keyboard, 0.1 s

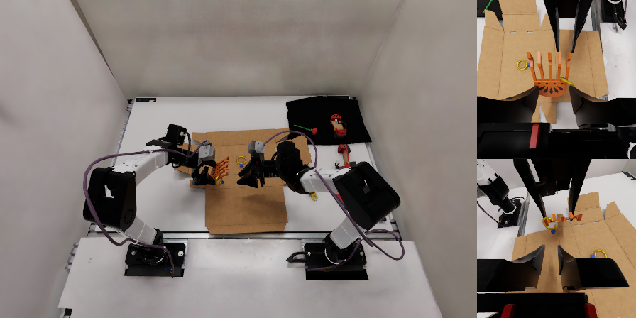R -8 810 447, -98 20 7, 10 14 99, 26. L -101 822 479, 88 48 0, 0 0 -100, 70. Camera 946, -2 84 54, 100 2 0

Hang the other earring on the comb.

R> d1 f2 w5 k2 e3 l1 L> x42
